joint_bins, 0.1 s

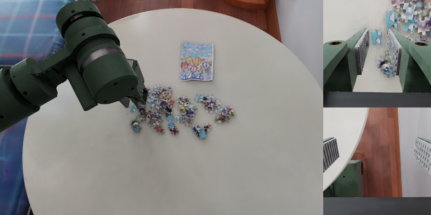R joints 123 -86 73 134 15 -146 -151, 321 -433 131, 32 1 -95, -2 -100 -2, 85. L joints -136 -113 142 -53 -17 93 -51, 543 93 34, 15 0 -99, -5 -100 -1, 23. Camera 279 -48 604, 41 10 -91, 12 -99 -6

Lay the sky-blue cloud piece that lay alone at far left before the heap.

128 128 128 128 128 128 128 255 129 129 128 126 128 129 128 72
